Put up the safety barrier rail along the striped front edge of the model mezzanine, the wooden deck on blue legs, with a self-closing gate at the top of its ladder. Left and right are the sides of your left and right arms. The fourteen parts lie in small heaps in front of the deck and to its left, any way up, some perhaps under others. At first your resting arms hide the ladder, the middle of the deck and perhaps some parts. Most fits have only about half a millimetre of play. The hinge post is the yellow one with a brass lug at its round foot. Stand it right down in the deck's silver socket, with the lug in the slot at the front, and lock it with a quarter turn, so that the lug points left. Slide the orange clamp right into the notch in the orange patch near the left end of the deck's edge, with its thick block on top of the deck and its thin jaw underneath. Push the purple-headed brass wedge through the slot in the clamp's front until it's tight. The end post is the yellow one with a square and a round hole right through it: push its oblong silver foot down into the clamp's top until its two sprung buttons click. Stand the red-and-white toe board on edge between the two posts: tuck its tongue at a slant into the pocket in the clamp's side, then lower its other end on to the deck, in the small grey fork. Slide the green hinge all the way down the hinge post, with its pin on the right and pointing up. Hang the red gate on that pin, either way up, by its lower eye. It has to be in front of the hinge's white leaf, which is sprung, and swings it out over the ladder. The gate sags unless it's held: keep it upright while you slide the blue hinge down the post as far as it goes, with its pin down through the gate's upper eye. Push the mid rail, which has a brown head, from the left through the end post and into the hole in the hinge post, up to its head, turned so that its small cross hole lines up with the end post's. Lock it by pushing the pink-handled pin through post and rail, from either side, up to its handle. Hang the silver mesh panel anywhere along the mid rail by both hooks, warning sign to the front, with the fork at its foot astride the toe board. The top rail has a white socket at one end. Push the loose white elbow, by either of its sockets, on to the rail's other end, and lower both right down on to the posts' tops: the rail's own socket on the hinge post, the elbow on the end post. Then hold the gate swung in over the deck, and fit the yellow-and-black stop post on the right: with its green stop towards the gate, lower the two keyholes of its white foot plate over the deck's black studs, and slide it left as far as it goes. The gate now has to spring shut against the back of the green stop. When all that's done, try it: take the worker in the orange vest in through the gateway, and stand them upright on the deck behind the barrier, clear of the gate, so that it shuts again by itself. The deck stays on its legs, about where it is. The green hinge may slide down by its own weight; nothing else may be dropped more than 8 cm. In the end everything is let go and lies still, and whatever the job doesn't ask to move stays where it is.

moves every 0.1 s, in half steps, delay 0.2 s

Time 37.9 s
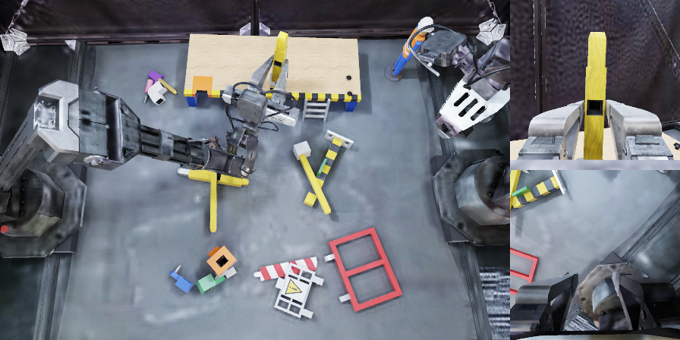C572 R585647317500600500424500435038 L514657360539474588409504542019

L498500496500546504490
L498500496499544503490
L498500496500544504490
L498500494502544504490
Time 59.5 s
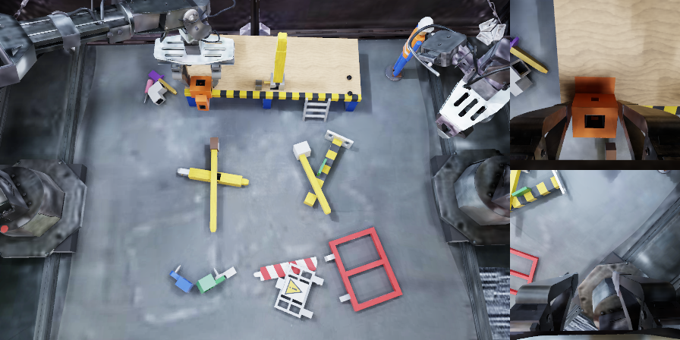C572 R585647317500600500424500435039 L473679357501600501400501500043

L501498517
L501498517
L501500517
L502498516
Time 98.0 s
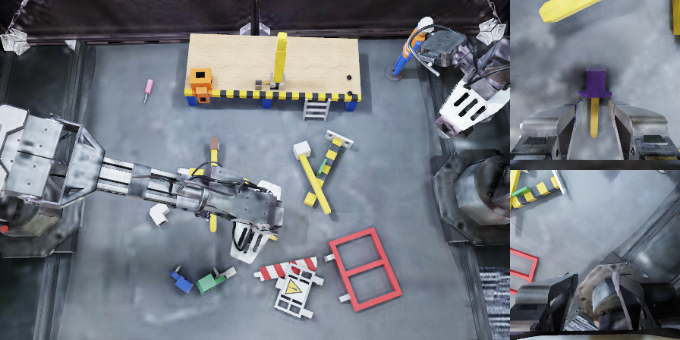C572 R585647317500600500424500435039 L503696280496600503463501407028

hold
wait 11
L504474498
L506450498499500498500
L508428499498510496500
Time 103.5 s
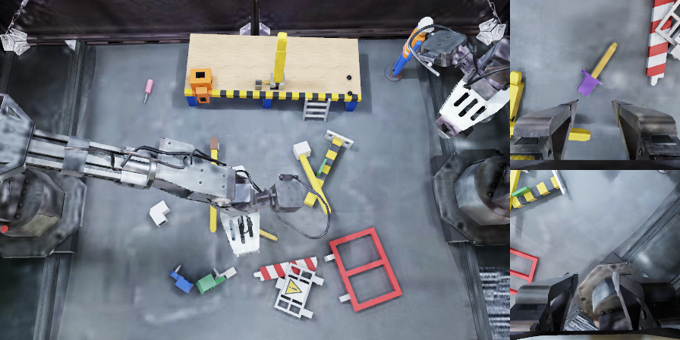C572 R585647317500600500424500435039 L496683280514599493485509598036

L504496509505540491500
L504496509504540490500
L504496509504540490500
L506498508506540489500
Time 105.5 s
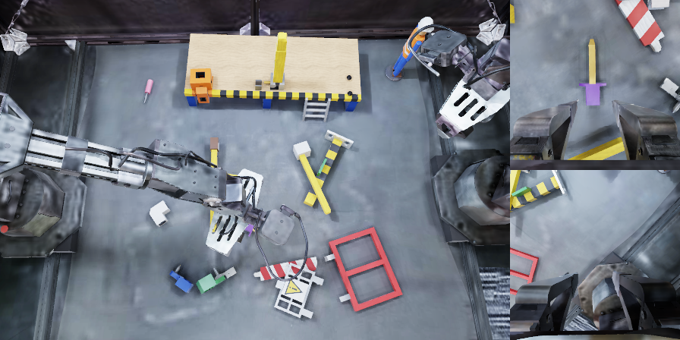C572 R585647317500600500424500435039 L496688281520598492542499591036

L504498500
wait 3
L502504499
L504510498
L504514498501500497500
L504516498
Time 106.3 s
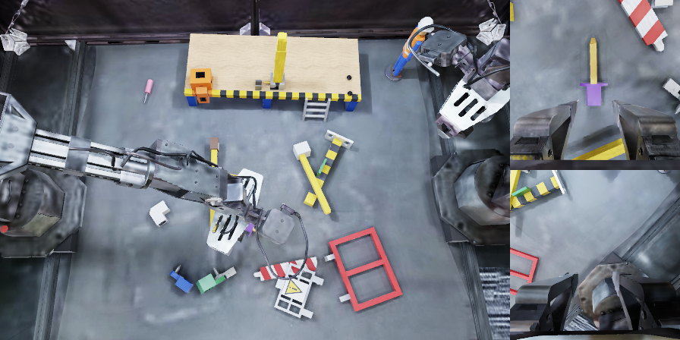C572 R585647317500600500424500435039 L496689282520598492541499591036

L504516498
L498522496
L498520496
L498516496
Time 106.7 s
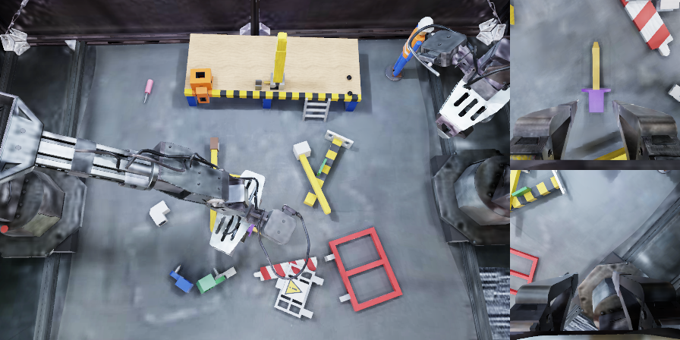C572 R585647317500600500424500435039 L498691282522597492541498591036

L498516496
L498518494
L498520496
L498516496
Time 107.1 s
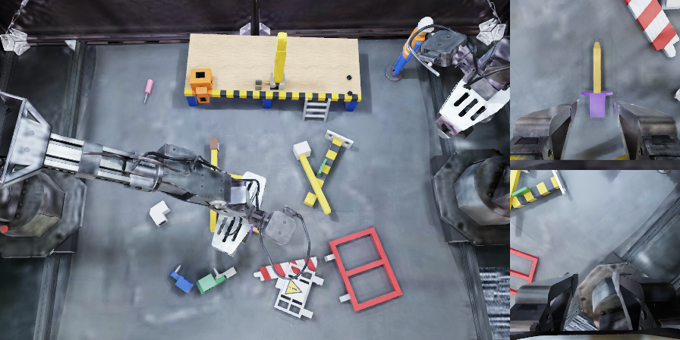C572 R585647317500600500424500435039 L498694282522597492541498591036

L496510495
L496504495
L496502495
L496502495
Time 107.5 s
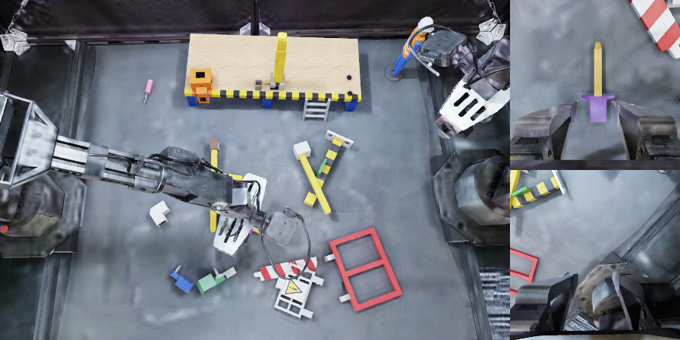C572 R585647317500600500424500435039 L498696282521597493541498591036

L496502495
L496502495
L496502495
L497502497
L498502496
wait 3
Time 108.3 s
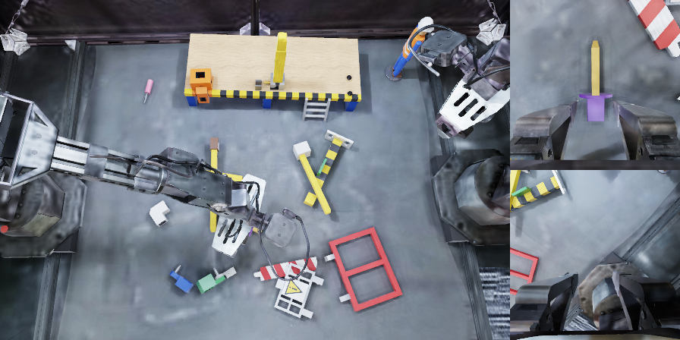C572 R585647317500600500424500435039 L498696282521597493541498591036

hold
L500500500499498498464
L500500500499498498464
L500498500499500498478
L500498500500500500484
L500498500500500500484
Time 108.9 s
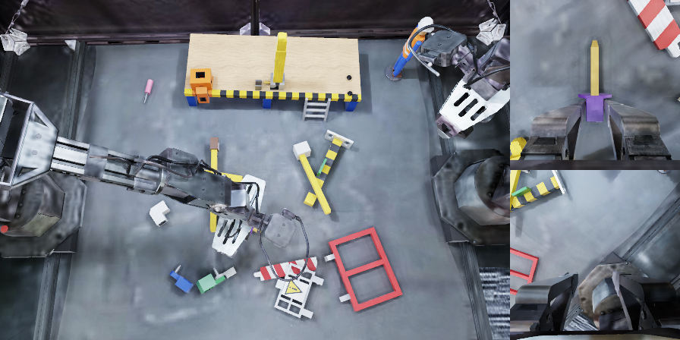C572 R585647317500600500424500435039 L498696281522597492541498591017

L500498500500498500484
hold
hold
hold
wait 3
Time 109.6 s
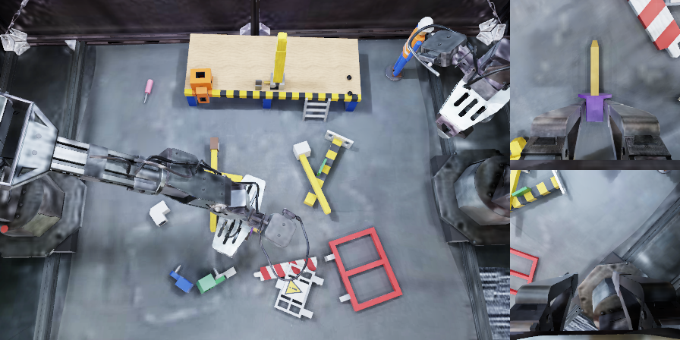C572 R585647317500600500424500435039 L498696281522597492540498591017

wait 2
L506472500500502496490
L513446499500502494490
L513430501500500494490
L514424503500498494490
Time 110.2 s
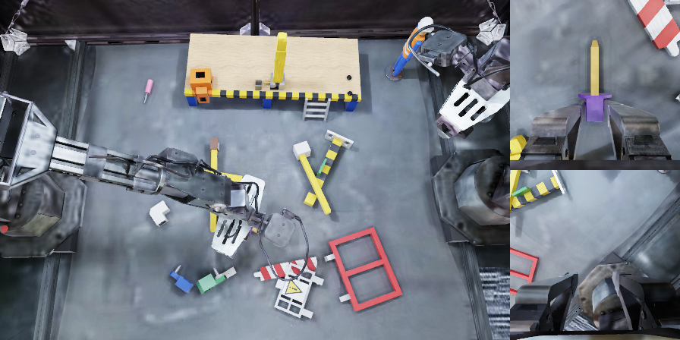C572 R585647317500600500424500435039 L497695281521597492540498591017

L507436517498482496490
L498450531500468500490
L492468542499458503490
L493476551499456503490
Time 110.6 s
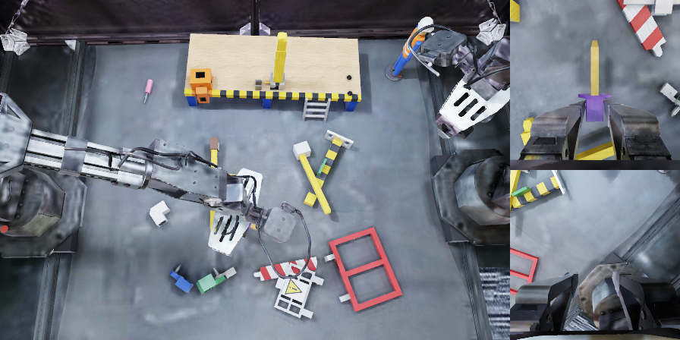C572 R585647317500600500424500435039 L496686282521598493535499594017

L490482554501454502490
L487486553502454504490
L486488549501454502490
L484488550501454502490
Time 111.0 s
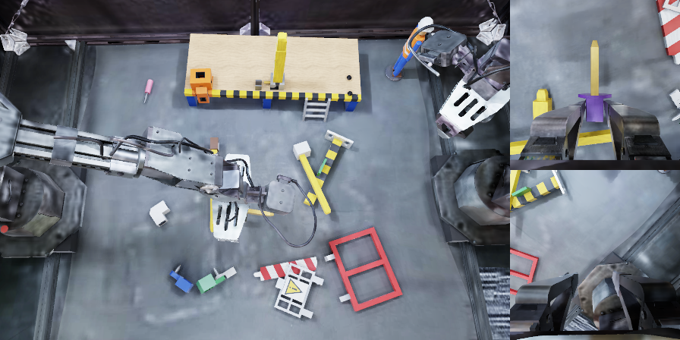C572 R585647317500600500424500435039 L494684288518598498508501600017

L484488550501454502490
L484486550503454501490
L482488551502456499490
L481488549502456499490
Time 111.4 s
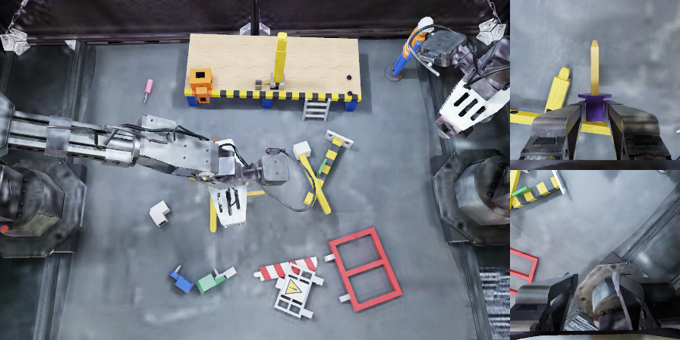C572 R585647317500600500424500435039 L491683295516599503479501598017

L481488549502454499490
L481486549504454498490
L480488550504454498490
L479488548504454498490
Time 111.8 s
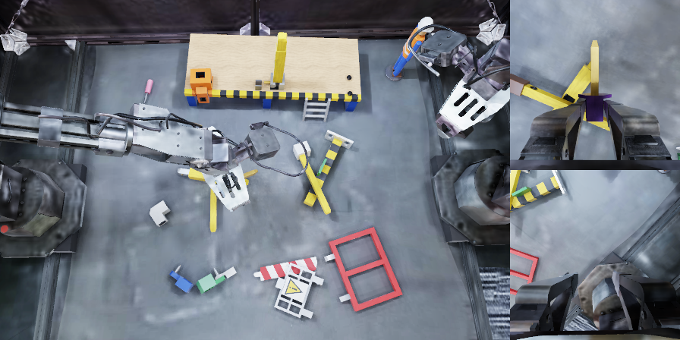C572 R585647317500600500424500435039 L488681302514599507452500588017

L479490548504454498490
L477492549504456500490
L477494549506456498490
L477496549506454498490
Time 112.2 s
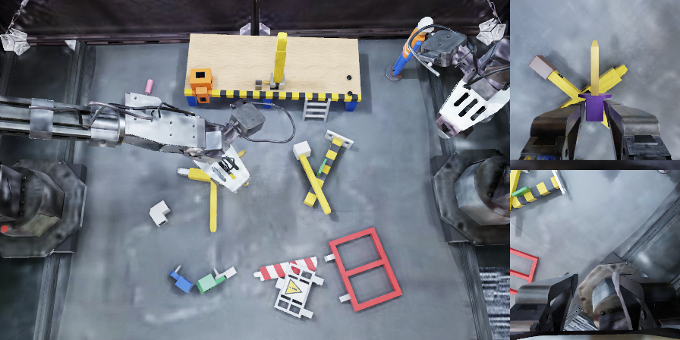C572 R585647317500600500424500435039 L484680308511599512429499571017

L476502547506454498490
L474506548506456498490
L472510546506456498490
L474512548507456497490
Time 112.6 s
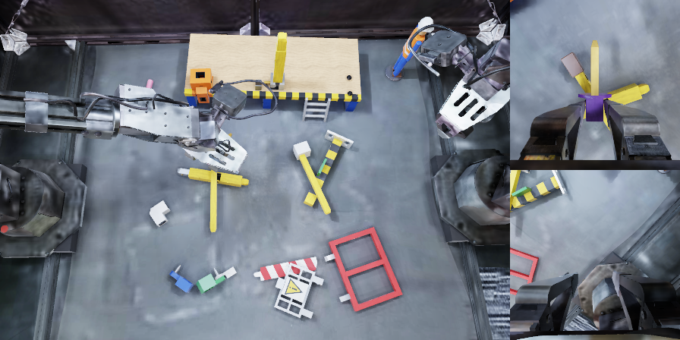C572 R585647317500600500424500435039 L480681315507598516412499547017

L474516546507456495490
L473518544507456495490
L482514534506472498490
L485512532504480498490
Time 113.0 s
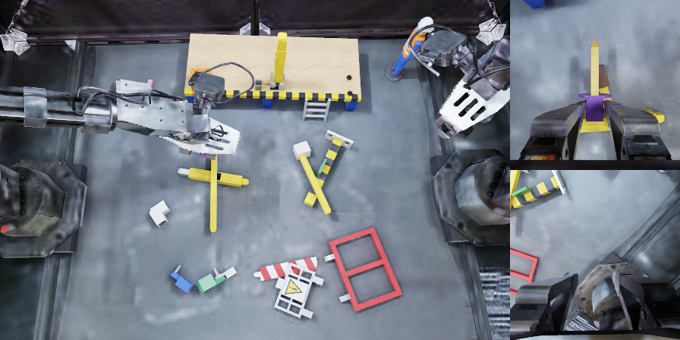C572 R585647317500600500424500435039 L476683321504598521402500521017

L487514531504482498490
L485516532504482500490
L487514527503488501490
L492514523501494502490
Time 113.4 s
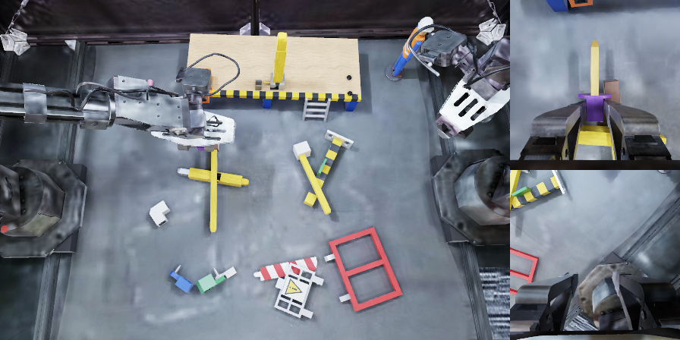C572 R585647317500600500424500435039 L474685325504597523400502507017

L493514525
L493516525
L496516526
L497514523
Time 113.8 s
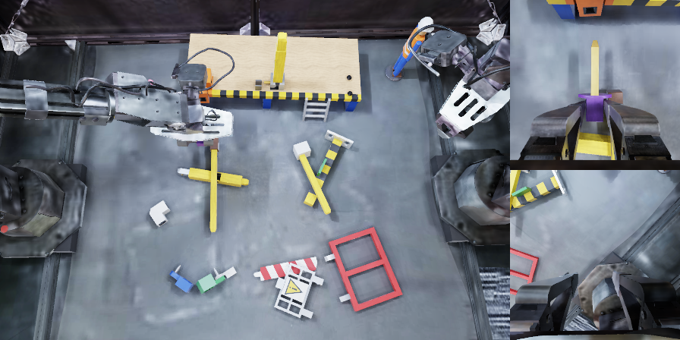C572 R585647317500600500424500435039 L473685328503597524400503502017

L498512520
L500508515
L502506510
L502506510
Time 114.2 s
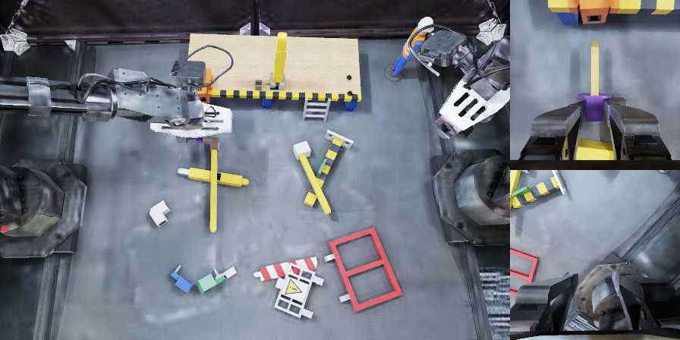C572 R585647317500600500424500435039 L472686330503597524400502502017

L502506510
L502504510
L503500507
L502500506
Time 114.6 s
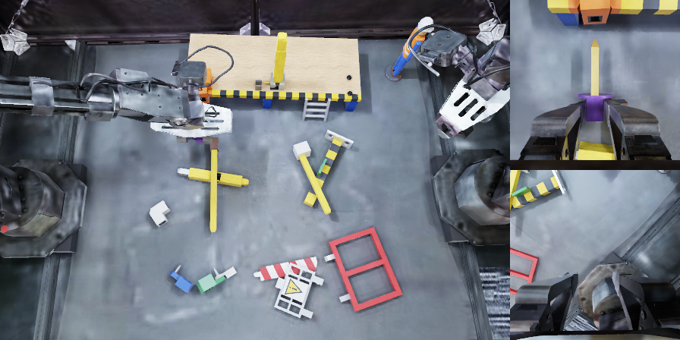C572 R585647317500600500424500435039 L472687331502597524400501502017

hold
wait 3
L500500506504498498490
L503500512506494498490
L501500508504496498490
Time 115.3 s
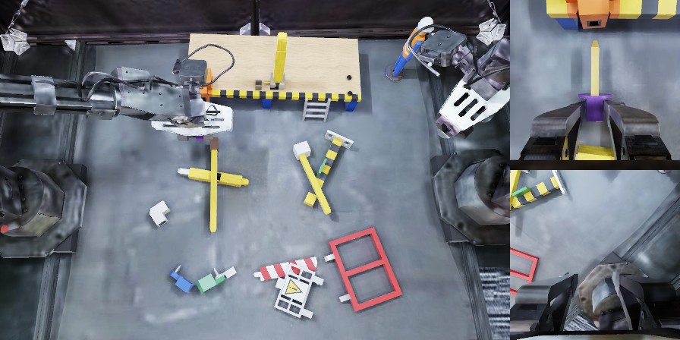C572 R585647317500600500424500435039 L472687332502597524400501502017

L502500510504496498490
L504498514506494498490
L503498512505494496490
L500500506
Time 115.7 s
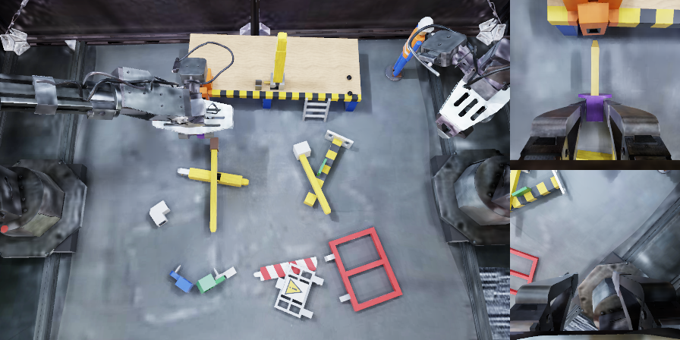C572 R585647317500600500424500435039 L473687333502596527400502501017

hold
L496502500
L495502498
hold
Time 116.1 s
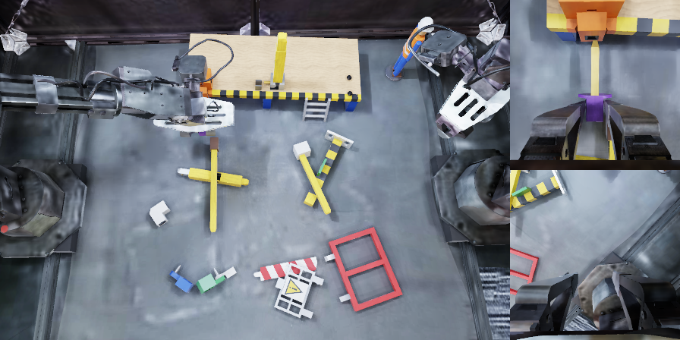C572 R585647317500600500424500435039 L473687335503596529400504500017

L496500500
L497500497
L497500497
L496500500
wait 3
